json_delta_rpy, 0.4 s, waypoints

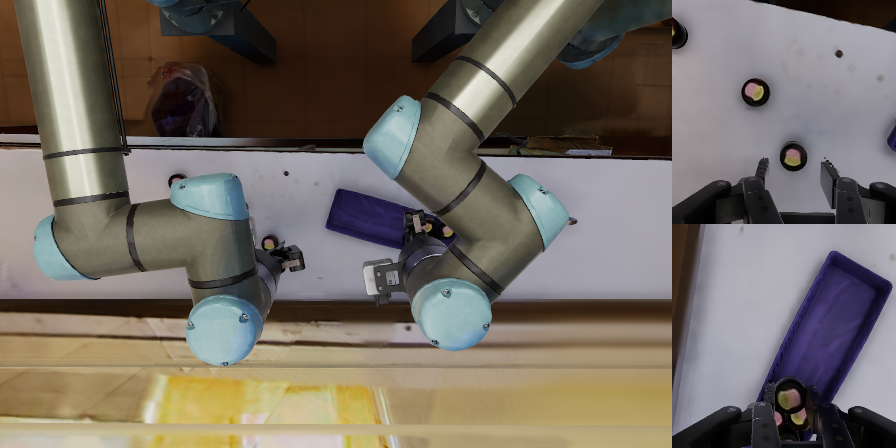R -453 -112 54, 0 1 -100, 98 18 0, 29. L -471 127 54, 0 -1 -100, 17 -98 1, 48. Camera -253 1 848, -21 1 -98, 0 -100 -1

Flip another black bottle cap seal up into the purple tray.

{"right": {"position": {"x": 0.5, "y": -2.3, "z": -13.4}, "grip": 0.00}, "left": {"position": {"x": 2.3, "y": 0.8, "z": -15.3}, "rotation": {"roll": 0.0, "pitch": 0.1, "yaw": 0.1}}}
